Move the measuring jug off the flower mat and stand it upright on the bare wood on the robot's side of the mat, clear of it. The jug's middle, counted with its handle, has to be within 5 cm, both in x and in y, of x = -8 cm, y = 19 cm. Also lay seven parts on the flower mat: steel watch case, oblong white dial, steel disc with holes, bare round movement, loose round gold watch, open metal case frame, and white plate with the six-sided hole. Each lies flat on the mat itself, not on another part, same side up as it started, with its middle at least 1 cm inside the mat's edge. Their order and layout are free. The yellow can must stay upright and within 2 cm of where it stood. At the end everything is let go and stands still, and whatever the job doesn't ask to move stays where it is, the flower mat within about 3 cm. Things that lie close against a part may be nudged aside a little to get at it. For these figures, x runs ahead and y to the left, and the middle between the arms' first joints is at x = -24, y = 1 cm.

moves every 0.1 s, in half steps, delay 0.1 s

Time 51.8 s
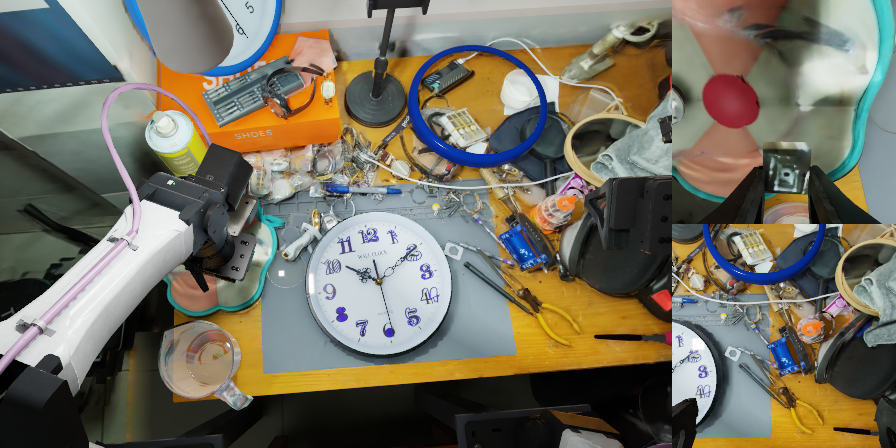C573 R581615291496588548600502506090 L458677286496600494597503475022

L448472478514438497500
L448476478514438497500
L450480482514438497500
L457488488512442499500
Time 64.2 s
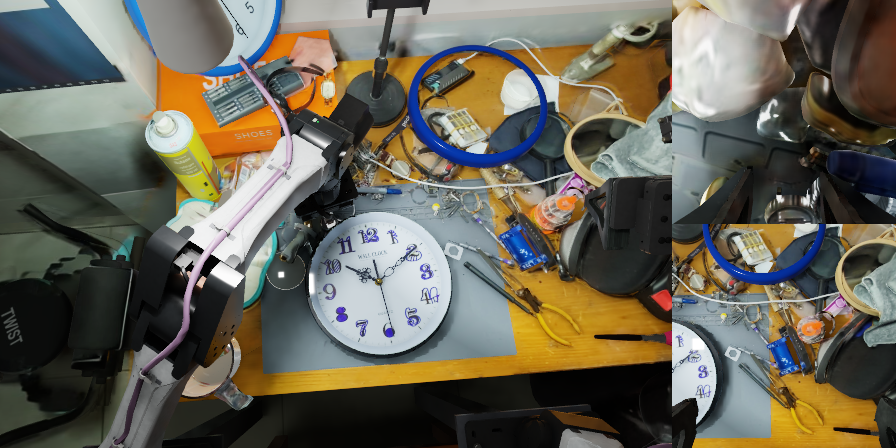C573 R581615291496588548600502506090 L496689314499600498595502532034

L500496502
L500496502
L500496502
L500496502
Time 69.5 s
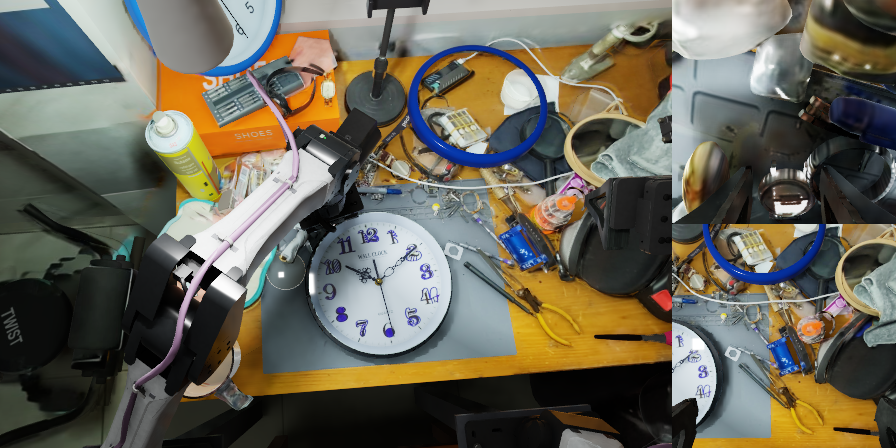C573 R581615291496588548600502506090 L498689309499600500595501532034

L498508498
L498508498498500500495
L498508498498500500495
L498508498498500502491
L496506496498500502491
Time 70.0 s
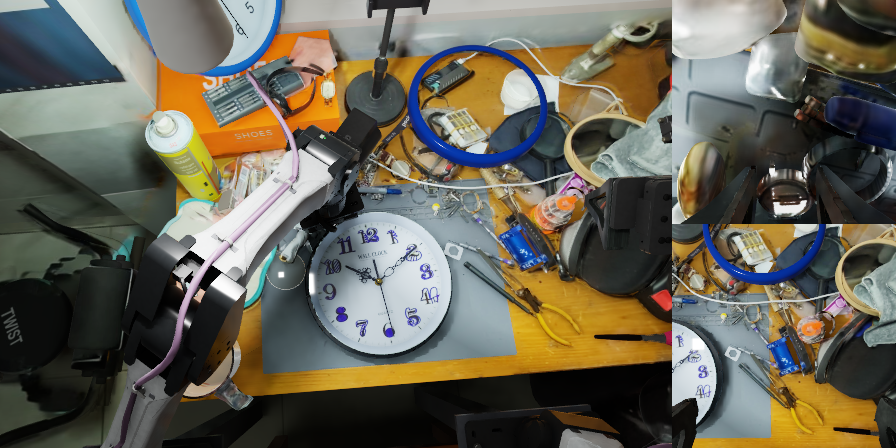C573 R581615291496588548600502506090 L498689310500600500595500532029

L496508496498500502491
L496506498498500502495
L496506498498500502495
L496506498498500502495
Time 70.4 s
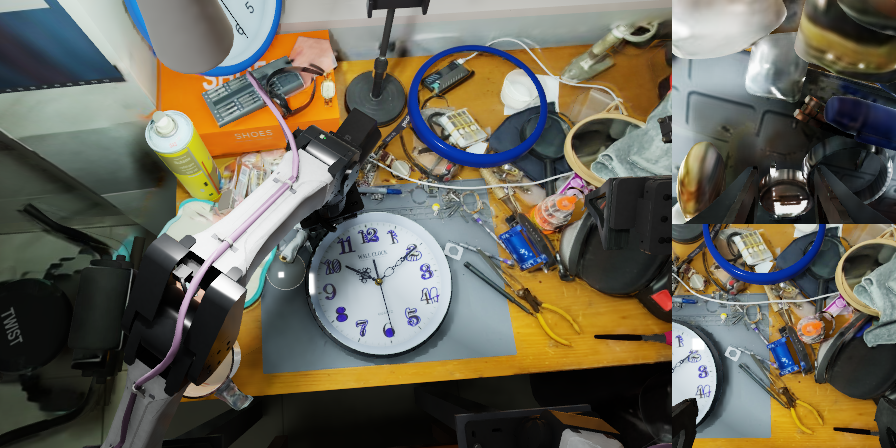C573 R581615291496588548600502506090 L498689310500600500595500532028

L496506498498500502506
L496506498
L496506498
L496506498
L498506498
L498506498
L498506498
L498506498
L498506498
L498506498
L498506498
L498504498
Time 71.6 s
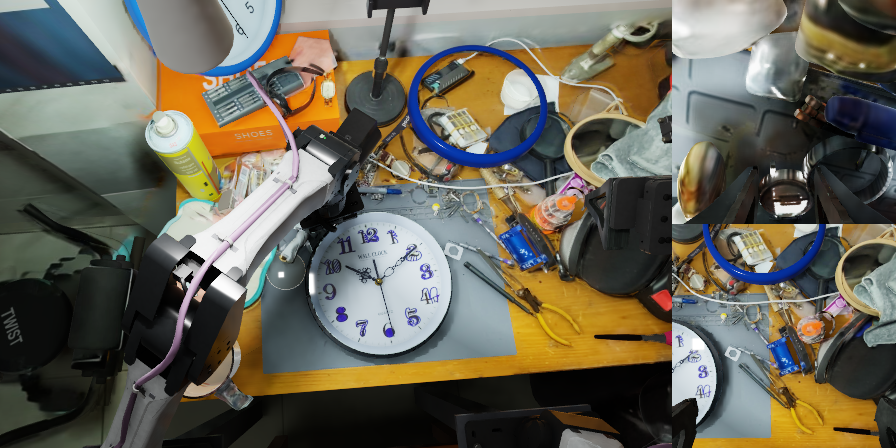C573 R581615291496588548600502506090 L498689310500600500595500532028

L498504498
L498504498
L498504498
L498504498
L498504498
L498504498
L498504498
L498504498
L496500502
L496496504
L493496509
L493494513
L493490515
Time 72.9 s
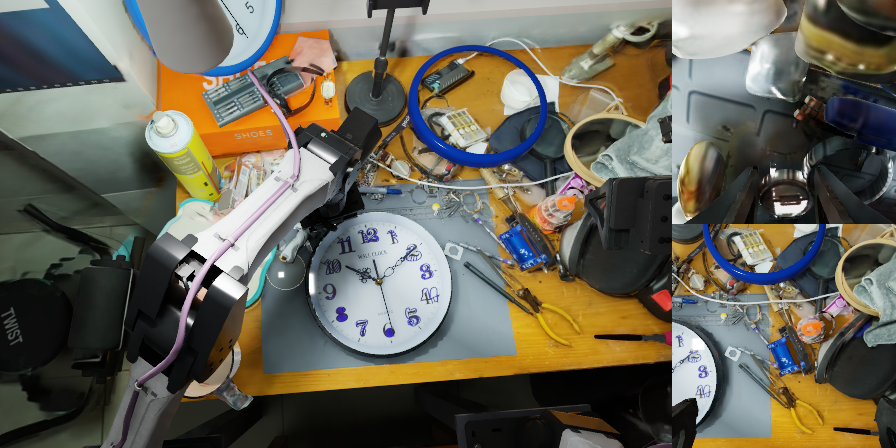C573 R581615291496588548600502506090 L498689310499600498595501532028

L492486519
L490480521
L490474523
L492460523
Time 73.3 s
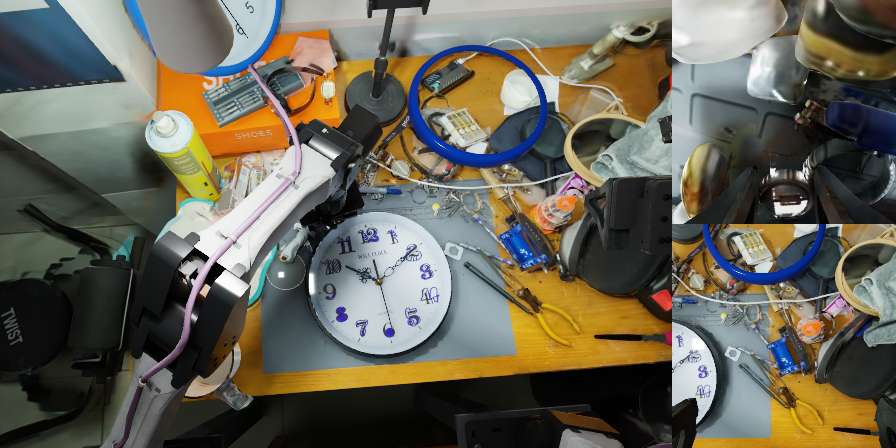C573 R581615291496588548600502506090 L498689310498600497595503531028

L496448520506500496500
L501436518508500495500
L503428518507502493500
L503412516507512493500
